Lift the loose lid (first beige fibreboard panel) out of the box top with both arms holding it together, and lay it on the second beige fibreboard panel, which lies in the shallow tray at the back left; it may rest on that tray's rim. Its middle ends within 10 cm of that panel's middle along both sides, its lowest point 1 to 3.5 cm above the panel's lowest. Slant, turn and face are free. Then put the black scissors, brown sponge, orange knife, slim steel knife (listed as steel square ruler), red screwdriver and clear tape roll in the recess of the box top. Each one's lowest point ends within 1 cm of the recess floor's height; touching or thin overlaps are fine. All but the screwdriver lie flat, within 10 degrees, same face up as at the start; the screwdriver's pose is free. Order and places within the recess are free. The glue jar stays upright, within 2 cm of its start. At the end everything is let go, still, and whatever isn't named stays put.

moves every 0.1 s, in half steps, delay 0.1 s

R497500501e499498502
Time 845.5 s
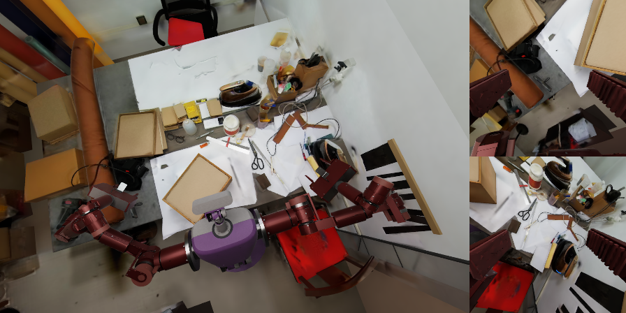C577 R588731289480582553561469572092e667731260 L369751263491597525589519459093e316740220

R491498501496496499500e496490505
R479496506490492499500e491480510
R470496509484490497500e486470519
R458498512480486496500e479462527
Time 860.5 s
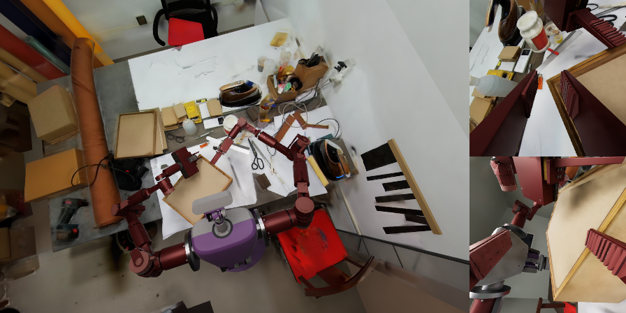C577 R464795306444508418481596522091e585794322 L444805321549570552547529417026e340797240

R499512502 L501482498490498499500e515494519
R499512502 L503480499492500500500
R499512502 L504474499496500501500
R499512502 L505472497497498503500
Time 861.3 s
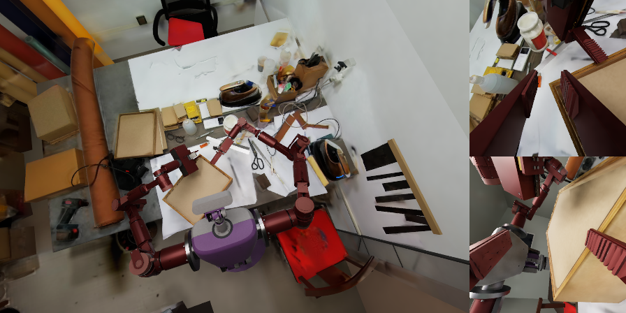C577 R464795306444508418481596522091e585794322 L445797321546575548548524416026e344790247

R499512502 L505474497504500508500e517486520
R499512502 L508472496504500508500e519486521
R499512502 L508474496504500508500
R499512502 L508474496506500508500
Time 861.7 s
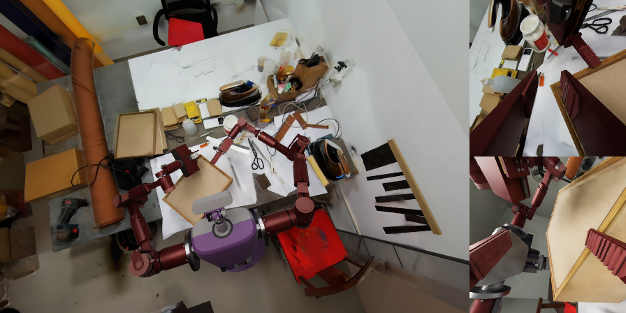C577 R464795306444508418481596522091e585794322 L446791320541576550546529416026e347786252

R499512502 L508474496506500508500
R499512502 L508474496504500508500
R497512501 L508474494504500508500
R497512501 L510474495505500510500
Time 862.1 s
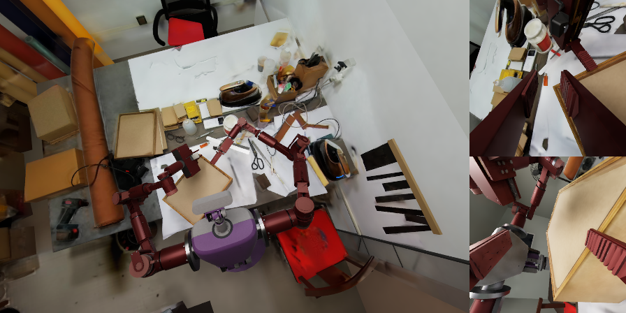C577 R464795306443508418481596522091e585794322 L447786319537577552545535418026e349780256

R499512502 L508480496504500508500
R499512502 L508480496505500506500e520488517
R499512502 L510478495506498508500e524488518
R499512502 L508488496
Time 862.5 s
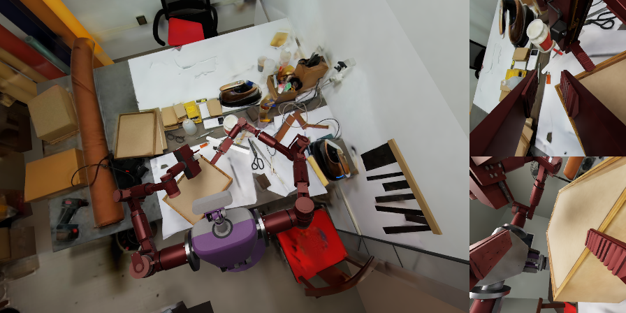C577 R464795306443508418481596522091e585794322 L449782318532577555543540419026e352776259

R499512502 L503496499
R499512502
R499514502
R499514502
R497512501
R497512501
R499512502
R499512502
R499512502
R499512502
R499512502
R499512502
R499512502 L499504502499502497500e493502496
R499514502 L501520504498504493500e476506484
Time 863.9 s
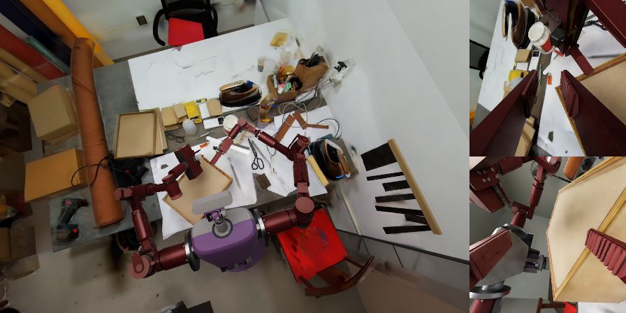C577 R464795306443508418481596522090e585794322 L450780318531577556542542420026e353775260

R497512501 L498542508495506490500e457510470
R497512501 L493556510494506486500e444514457
R499514502 L489564509493506481500e434516444
R499512502 L486566506492506479500e433516439
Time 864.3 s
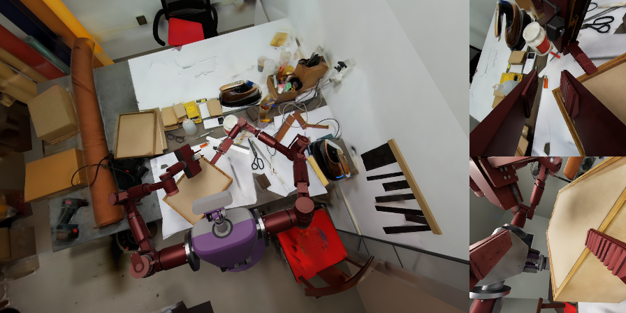C577 R464795306443508418482596522090e585794322 L450789320540575552542535417026e345777253

R499512502 L480566504493502477500e436514436
R499512502 L478556504494500479500e446510439
R499512502 L480540502497498484500e461506452
R499512502 L487524500497498491500e477504472
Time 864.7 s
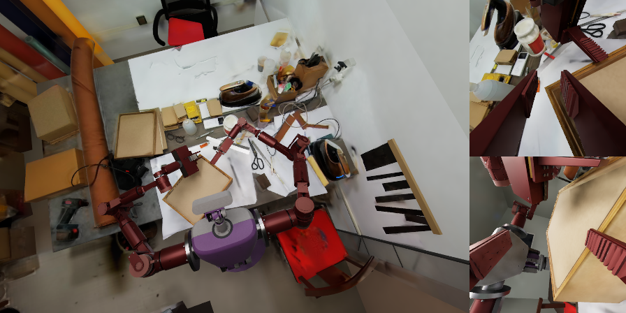C577 R464795306443508418481596522090e585794322 L446801321553570548545525414026e333779241

R497512501 L494510500e492502487
R497512501
R499512502
R499512502
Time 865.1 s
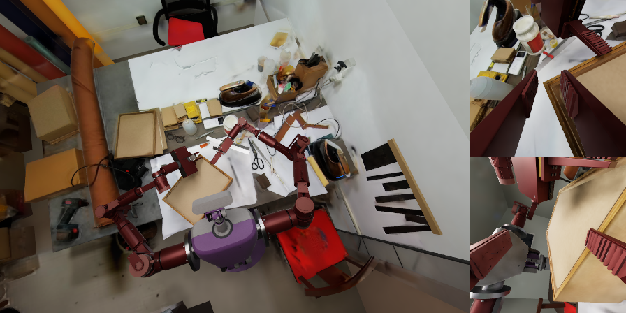C577 R464795306443508418482596522090e585794322 L445804320555569547546522414026e330780238

R499512502
R499512502
R499514502
R499514502
R499512502
R499512502
R499512502
R497512501
R499512502
R499512502
R499514502 L499502502
R499516502 L501504504
R499516502 L501504504
R499516502 L499504504
R497516501 L499504502e504518499
R497518501 L501504503e506520500
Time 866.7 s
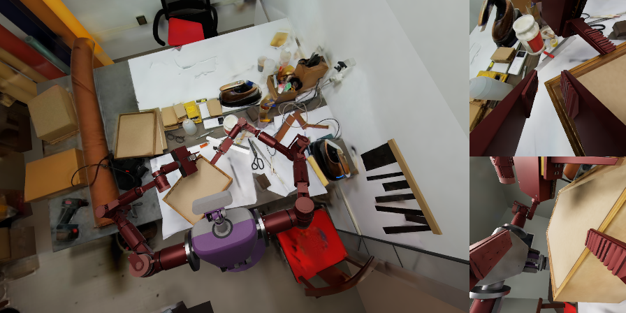C577 R464795306443508418481596522090e585794322 L445804321555569547546522414026e330780238

R499518502 L501502503
R499518504 L499502504
R499520502 L499504504
R499520502 L499504504
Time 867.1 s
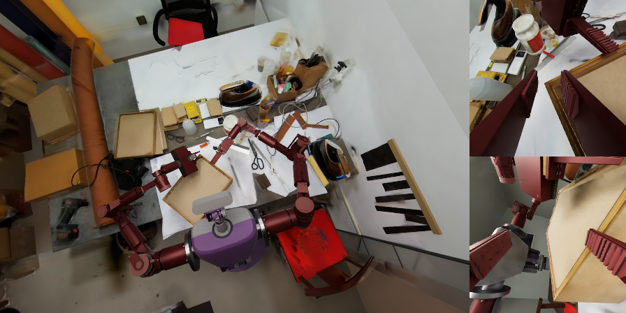C577 R464795306443508418481596522090e585794322 L445805322555569547546522414026e331782238

R497522503 L499504504
R497522501 L499502504e506518500
R499524502 L499502504e509520499
R499524504 L501504503
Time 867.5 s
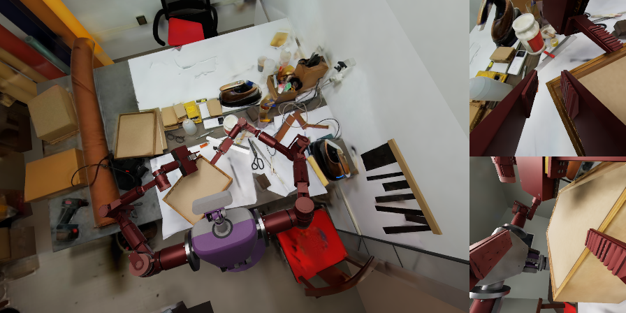C577 R464795306443508418481596522090e585794322 L445806322555569547546522414026e332784238

R497522503
R497522501
R499524502
R499524504
R497524501
R497522501
R499522504
R499522504
R497522501
R497522501
R499524504
R499524504
R497524501
R497524501 L498504506
R499522504 L498508508
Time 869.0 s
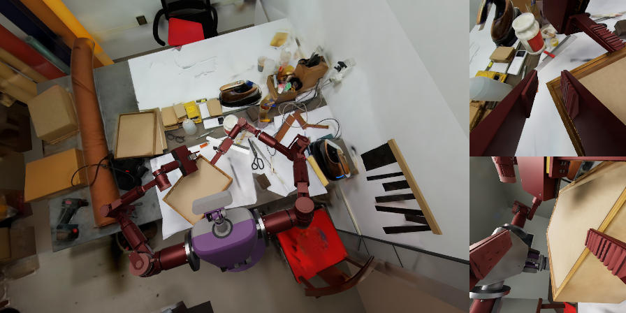C577 R464795306443508418481596522090e585794322 L445806323555569547546522414026e333785238

R499522504 L498508506
R497522501 L497506503
R497524501 L495504503
R499522504 L496504501e502516494
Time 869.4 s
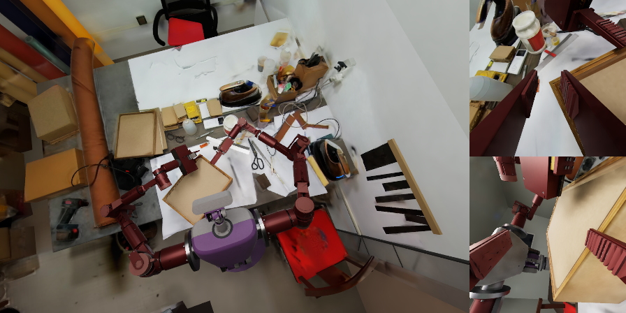C577 R464795306443508418481596522090e585794322 L444807324555569547546522414026e333786238

R499522504 L496504499e504518495
R499522502 L497506497
R497524501 L497506497
R497522503 L497506495
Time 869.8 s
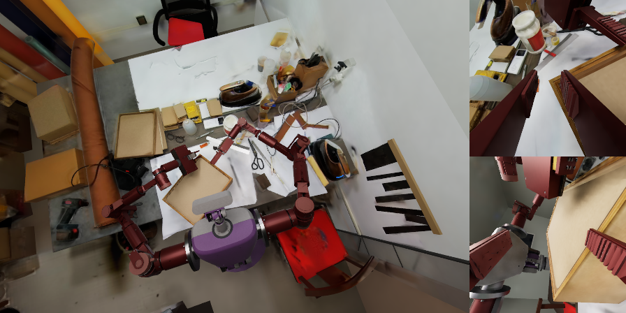C577 R464795306443508418481596522090e585794322 L444808324555569547546522414026e333788237

R499524504 L497506495
R499524502 L499504497
R497524501 L503502497
R497522501 L505500497e508516500
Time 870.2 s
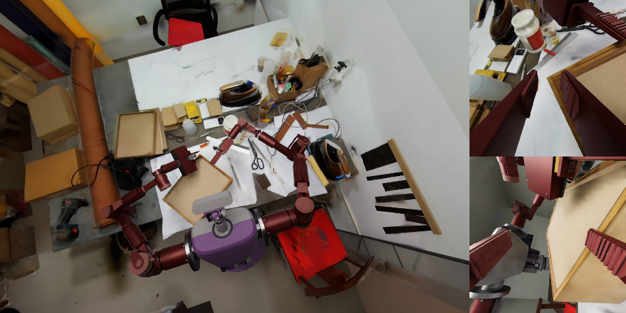C577 R464795306443508418481596522090e585794322 L444809323555569547546522414026e333789236

R497522503 L505500497e509518499
R499522504 L506500495
R499524502 L503500497
R497522501 L503500497
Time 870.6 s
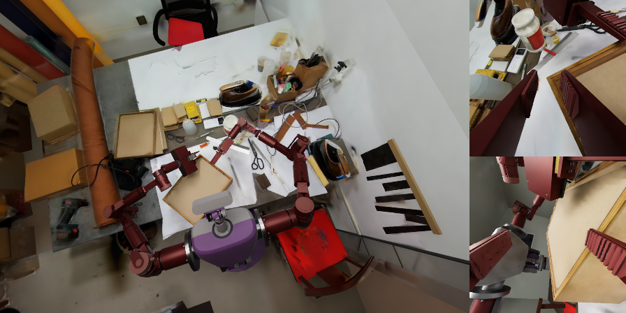C577 R464795306443508418481596522090e585794322 L444809323555569548546522414026e334791236

R497522503 L503500497
R497524503 L503500497
R499524502 L506500495e509516499
R497524501 L506500495e509518499
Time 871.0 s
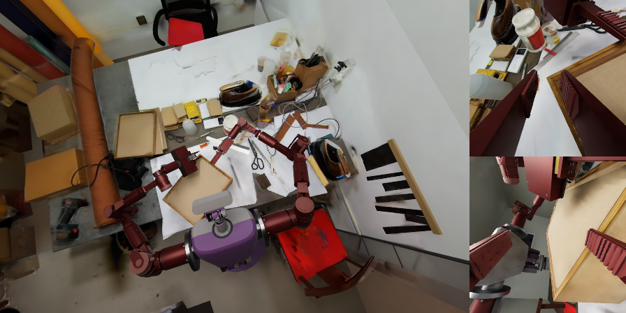C577 R464795306443508418481596522090e585794322 L444809323554569548547523415026e334791237

R497522503 L508502496
R497524501 L506502495
R499522502 L506500494
R497522503 L506502494
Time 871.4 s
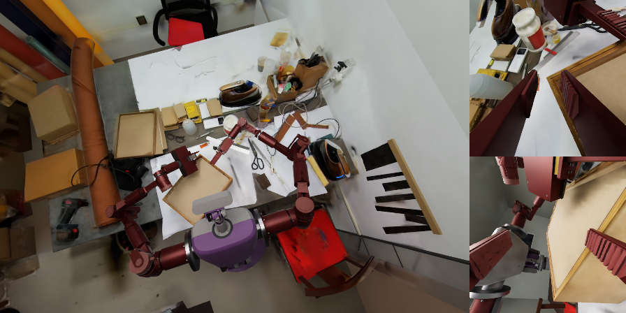C577 R464795306443508418481596522090e585794322 L444809323553569549547524415026e335793237

R497522503 L506502495
R499524502 L506500495e504510499
R499524502 L506502495e504510499
R497522503 L506502495
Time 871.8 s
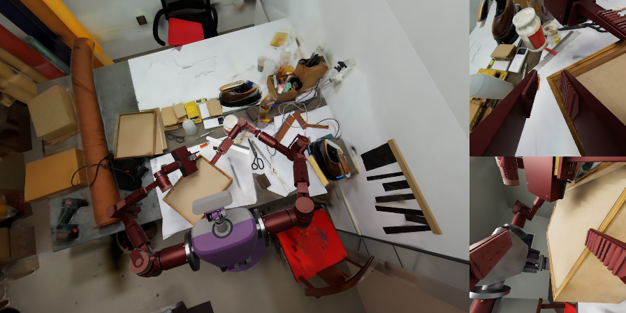C577 R464795306443508418481596522090e585794322 L444809323553569549547524415026e336794237

R497522503 L504500495
R497522501 L504502495
R497522501 L506502495
R499522504 L506502495
R499524502 L504502495
R497524501 L504500495
R497522503 L506500495
R497524501 L506502495
R497524501 L504502495
R497522503 L506502495499502497500
R497524503 L509502492
R499522502 L508500494498502499500
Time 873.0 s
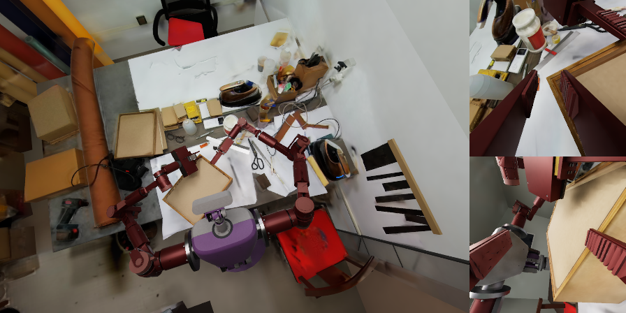C577 R464795306443508418481596522090e585794322 L444809323553569549547524415026e336794237

R499524502 L506498495
R497524503 L506494494501500503500
R497524503 L506490494e508506507
R497524503 L504486495501500503500e510506507
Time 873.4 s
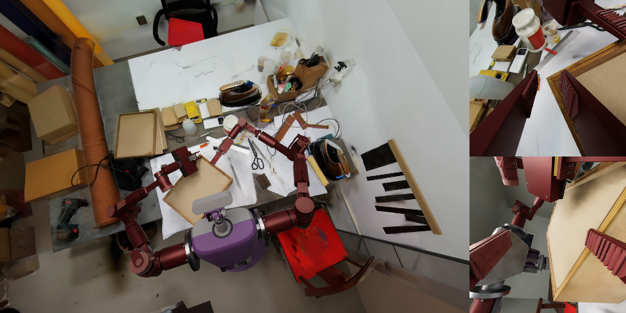C577 R465795306443508418481596522090e585794322 L444808322552570549546526415026e336794237

R499524504 L506486494501502503500
R497524503 L506490494
R497522503 L504496495
R497522503 L506500495
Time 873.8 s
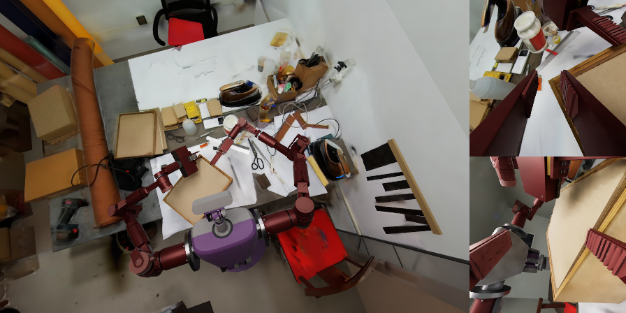C577 R465795305444508418481596522090e585794322 L444806322551570550545528415026e338794239

R499522504 L506502495
R497524503 L504500495
R497524503 L506500495
R497522503 L506500495
R497524503 L504502495
R497524503 L506502495
R497524503 L506500495
R497524503 L504500495
R496524505 L504500495
R497524503 L506500495
R499524504 L506494495496500499500
R497524503 L504488495494498500500
R497524503 L506484495492498500500
R496524505 L506484495492500500500
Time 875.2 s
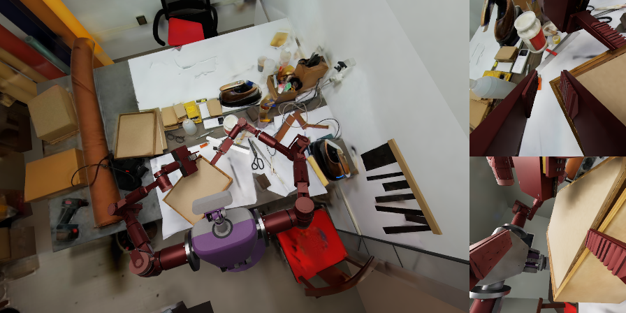C577 R465795305444508418481596522090e585794322 L444804322551571549545526415026e338792240

R497522503 L506482494494500500500
R499524504 L506480494494500500500e513492519
R498524506 L508476494495500503500e516488522
R497524503 L511474493498500506500
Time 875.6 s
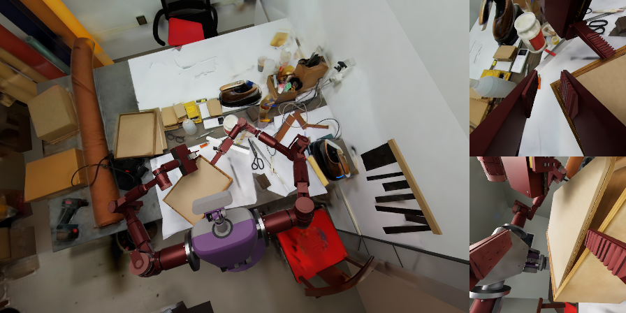C577 R465795305444508418481596522090e585794322 L445800322550574546545523414026e340789244

R499524504 L508484494
R498522506 L508484494501500503500
R498524506 L509478492501500504500
R497524503 L509480492501500504500
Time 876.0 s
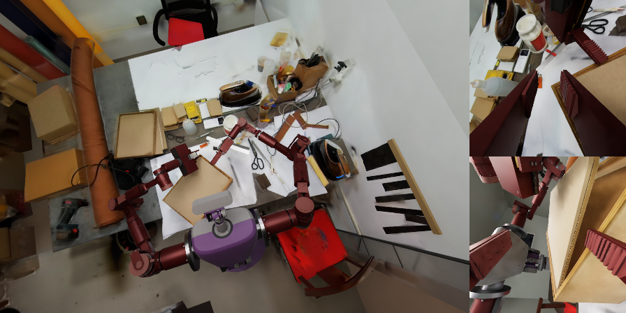C577 R465795305444508418481596522090e585794322 L445796321546575547544526414026e342786247

R497524503 L506492494
R498524506 L506500495
R499524504 L505500497
R499524504 L504500495
R497522503 L504502495e506508502
R496522505 L504502495e506508502
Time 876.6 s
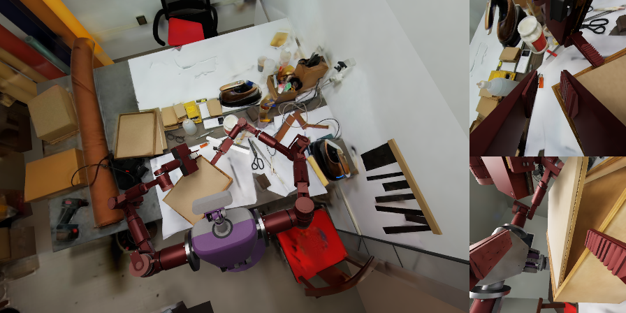C577 R465795305444508418481596522090e585794322 L446794321545576547544527414026e342783249

R496524505 L506502495
R499524504 L506502495
R499524504 L504502495
R496522505 L503500497
R496522505 L505502497
R499524504 L506502495
R499524504 L504500495
R497522503 L506490494501500503500
R496522505 L509478492502500507500
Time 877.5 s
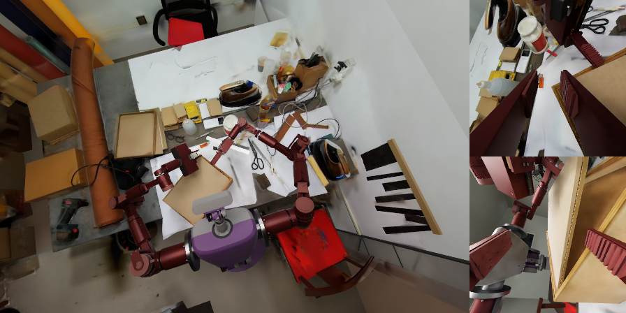C577 R465795305444508418481596522090e585794322 L446793321545576548544528415026e343784250

R498524506 L511476491504500508500
R499524504 L511476491504500508500
R497524503 L511476491504500508500
R497524503 L511476491504500508500
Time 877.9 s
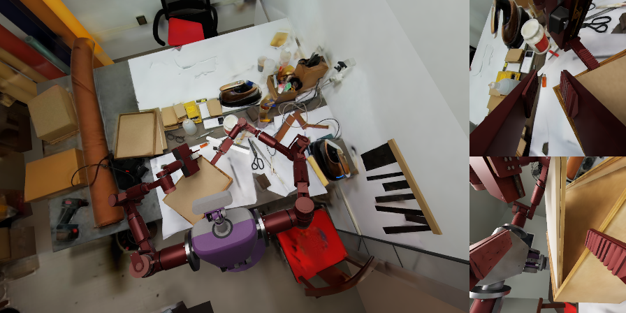C577 R465795305444508418481596522090e585794322 L447788320540577550542533416026e345778253

R499524504 L511476491504500508500
R498522506 L513476492504500508500e525484520
R496522505 L511480491503500505500e524490518
R497524503 L511482491502500507500
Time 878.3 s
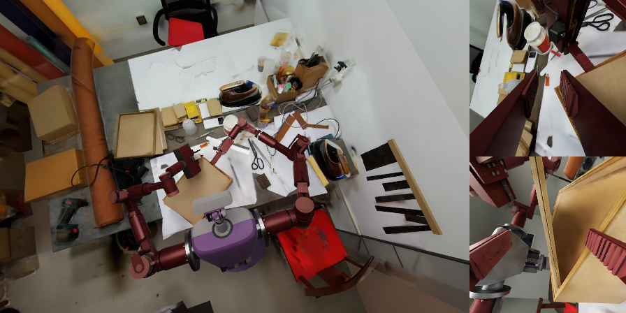C577 R465795305444508418481596522090e585794322 L449783319535577553540538417026e349774257

R499524504 L513478492506500508500
R499524504 L509486492
R496522505 L504496495
R496522505
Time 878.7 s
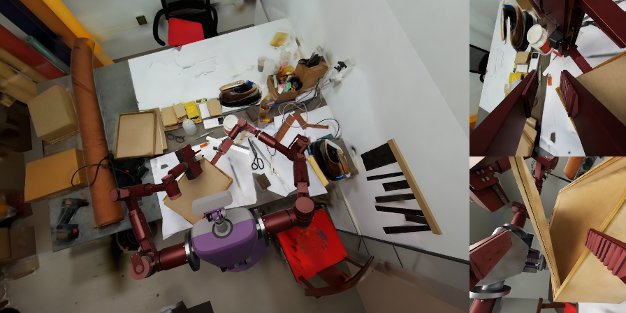C577 R465795305444508418481596522090e585794322 L451780317532577555539543418026e351770260

R499524504
R499524504
R496524505
R499524504
R499524504
R496522505
R497522503
R499524504
R498524506
R497522503
R497518503
R498514506
R499510504
R499506502
R499506502
R502506501 L503502499
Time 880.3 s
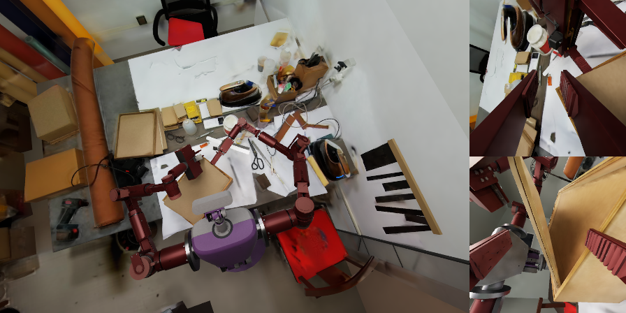C577 R464795305444508418482596522090e585793322 L451780317532577555539543418026e351770260

R502504501
R502502501 L503502497
R502502501
R500500500
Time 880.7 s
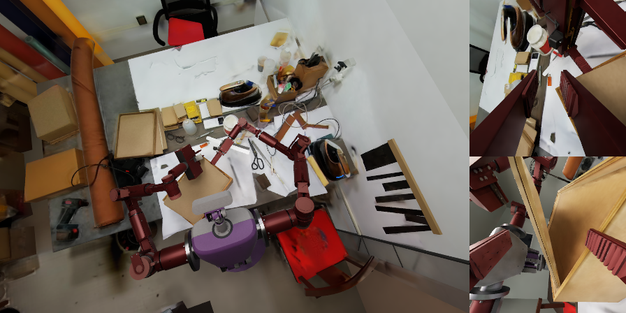C577 R465795305443509418482596523091e586793322 L451780317532577555539542418026e352770260

R500498500
R500498500
R499494497
R495490494
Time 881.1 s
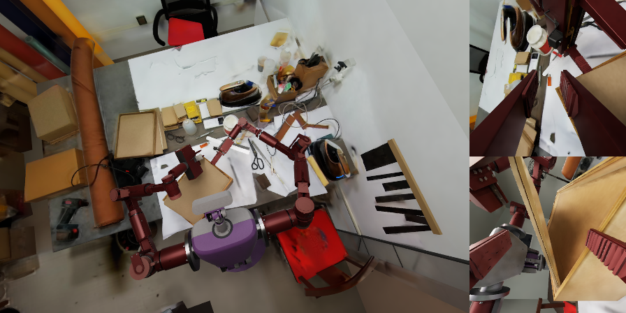C577 R465795305443510418483596524091e586793323 L451780317532577555539542418026e352770260

R490488486
R485488481
R492492487
R498490485501500509500
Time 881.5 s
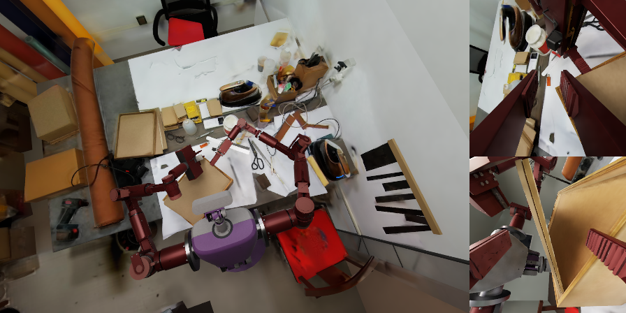C577 R463793303442511419484596524092e587793323 L452780317533577555539542418026e352770260

R503488478505500516500
R505488477505500518500
R506490481503500516500
R504490480503502516500
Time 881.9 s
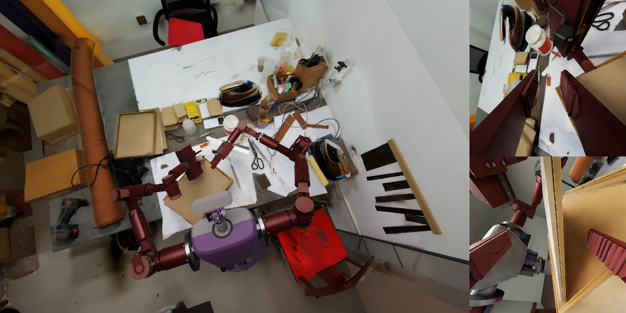C577 R463791299442507419473592527092e589795321 L452780317533577555539542418026e352770260

R504490480503502516500e509528484
R505490483502500513500e505526485
R503492484502500513500
R503492484503500511500
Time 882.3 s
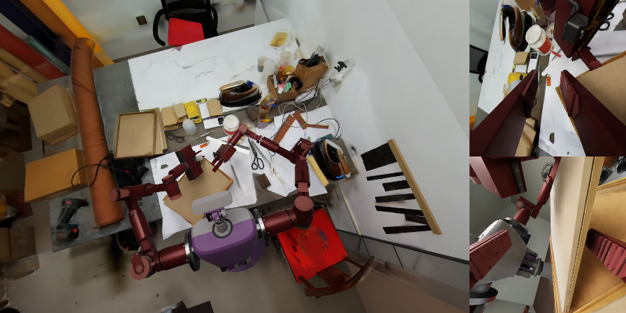C577 R464789295441502419463588529092e590800319 L452780317533577555539542418026e352770260

R503496490502500507500
R499500497499500502480
R497504501500500500480
R497508503500500500472
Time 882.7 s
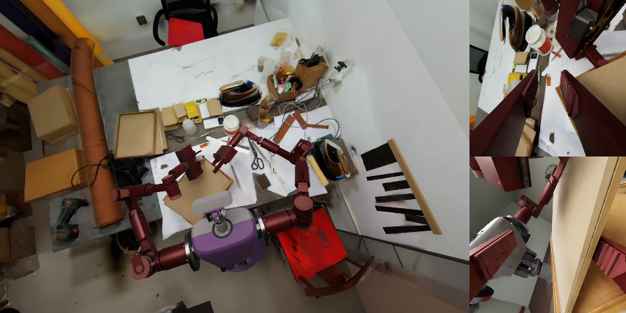C577 R465788293441501419460586530077e591801318 L452780317533577555539542418026e352770260

R495510503500500500477
R495510503500500500491
R495508503500500500477
R497506501500500500478
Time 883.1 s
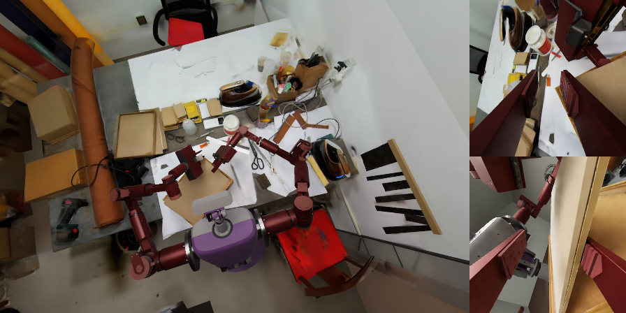C577 R463790294440501420460587531046e590802318 L452780317533577555539542418026e352770260

R497506501500500500492
R497506501
R497504501
R497504501499500502478
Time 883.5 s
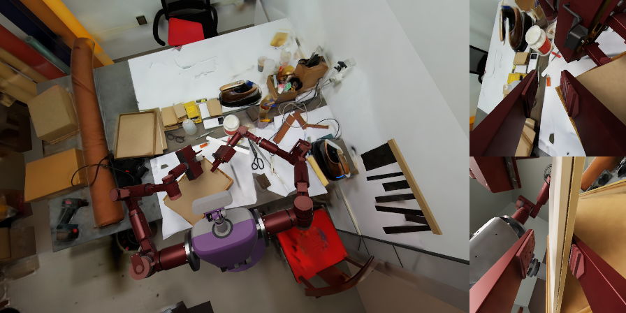C577 R463791294440501420460586531033e589802317 L452780317533577554539542418026e352770260

R497504501499500502478
R497504501500500500492
R497504501
R497504501
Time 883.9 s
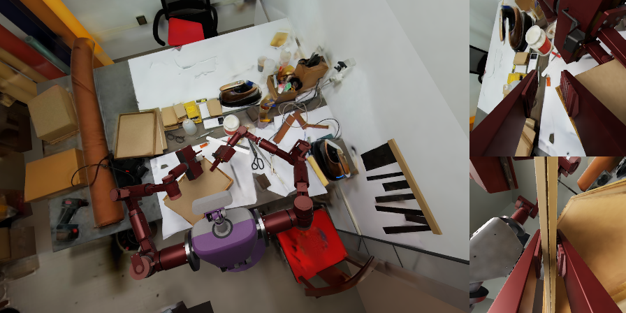C577 R462793295440501420460586531012e589803317 L452780317533577554539542418026e352770260

R497504501
hold
R500502500
R498504499500500500488
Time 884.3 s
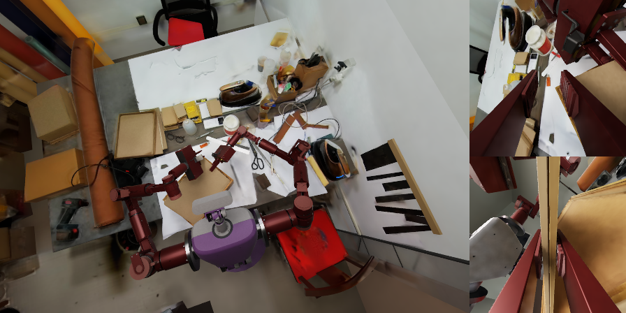C577 R462793295440501420460586531012e588803317 L452780317533577554539542418026e352770260

R497504501500500500488
R497504501500500500490
R497504501500500500490
R500502500500500500490
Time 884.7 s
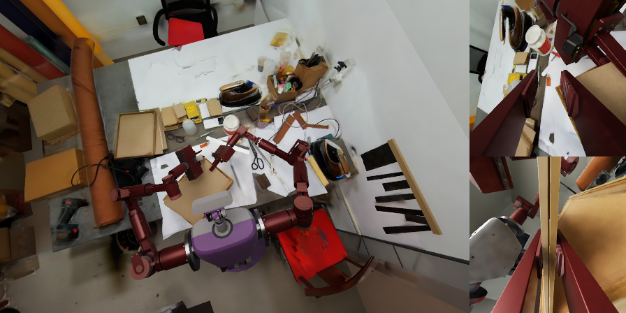C577 R462794295440501420461587531011e588803317 L452780317533577554539542418026e352770260

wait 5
L491500501494496500500e502498501
L468496502482490497500e500500500
L444494497469486492500e495506496
L431488485457486489500e495508496
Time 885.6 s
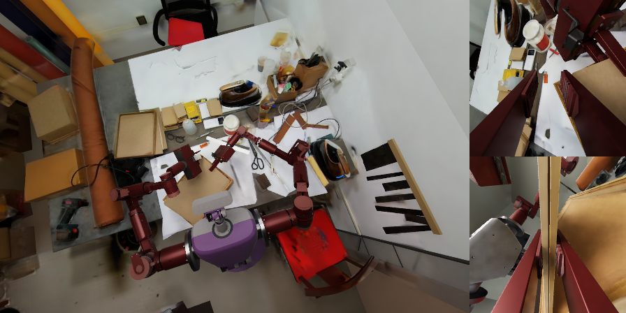C577 R462794295440501420461587530011e588803317 L448780316532582548543533416026e352770260

L425480470450490484500e495508496
L434474458449496482500e495510496
L442470452454500481500e497510497
L455470456466504483500e497508497
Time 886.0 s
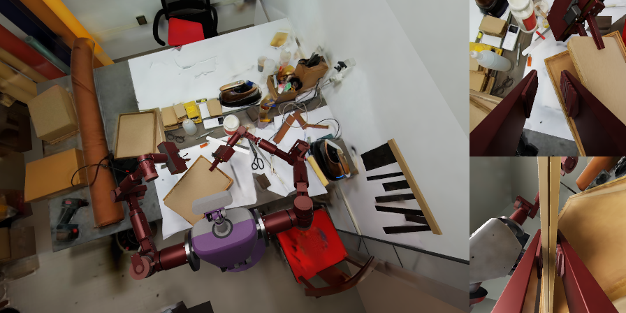C577 R462794295440501420461587530011e588803317 L432776309540590519550496413026e351772259

L473482473478504489500e497506497
L490492491491502495500e498502499
hold
hold
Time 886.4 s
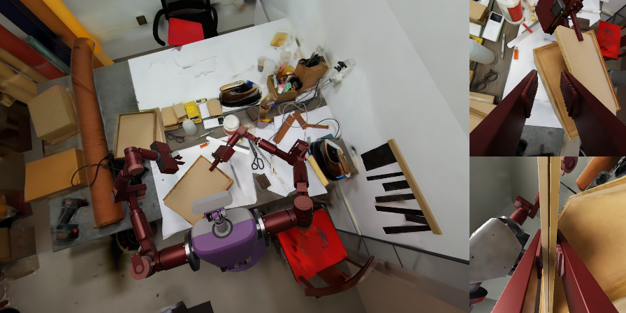C577 R462794295440501420461587530011e588803317 L428772305546589506548481414026e350773259

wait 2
L499504496498500499500e497500497
L497516482488500498500e488500492
L493530468476500497500e480498485
L491538455464500495500e471498478
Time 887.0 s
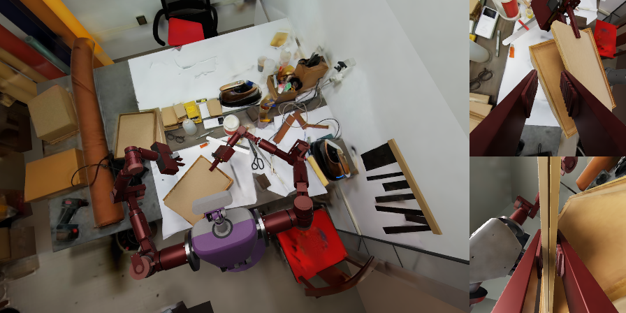C577 R462794295440501420461587530011e588803317 L427774302547588500547475415026e348773257

L488538446454498492500e466496475
L485532441449496488500e462498469
L484522443447492488500e460498467
L484512445446490485500e461496465
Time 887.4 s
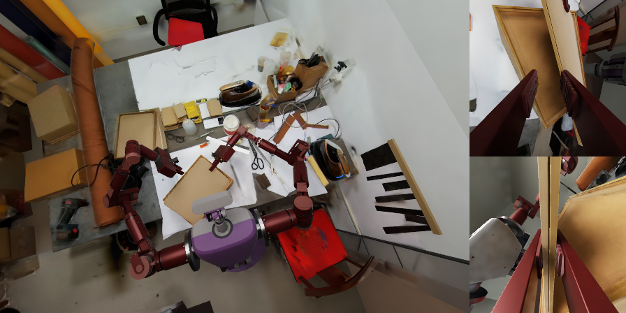C577 R462794295440501420461587530011e588803317 L425782290553580471545445430026e341772252

L483502453448490484500e463498465
L484494465455488484500e467498466
L485488474461488485500e472500470
L486488485470490488500e480500477
